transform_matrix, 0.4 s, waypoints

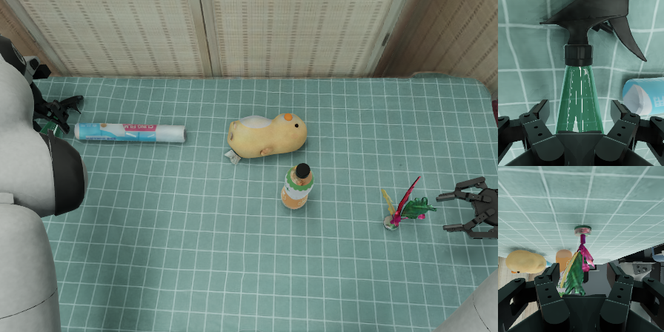R 329 -495 93, 1 91 -42, -100 2 0, 58. L 624 483 33, -28 -11 -95, -8 -99 14, 74. Camera 140 -45 880, 38 -1 -92, -4 -100 -1
right matrix: -0.007 -1.000 0.014 0.329 -0.423 0.016 0.906 -0.495 -0.906 0.001 -0.424 0.093; gripper: 0.058
left matrix: 0.957 -0.078 -0.280 0.624 -0.114 -0.987 -0.114 0.483 -0.268 0.141 -0.953 0.033; gripper: 0.074

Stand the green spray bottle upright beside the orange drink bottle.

right matrix: -0.007 -1.000 0.014 0.329 -0.425 0.016 0.905 -0.495 -0.905 0.000 -0.425 0.093
left matrix: 0.958 -0.071 -0.278 0.623 -0.107 -0.987 -0.116 0.483 -0.266 0.141 -0.953 0.028; gripper: 0.034
